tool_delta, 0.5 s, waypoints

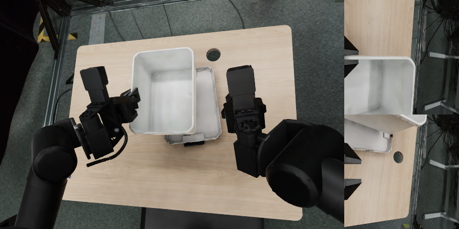R 2 622 178, -7 74 66, 100 1 9, 22. L -284 631 208, 7 76 64, 100 -7 -2, 7. Camera 811, -26 94 21, 96 26 0

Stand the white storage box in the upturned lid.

R500500500500500500501 L471543516507500489493
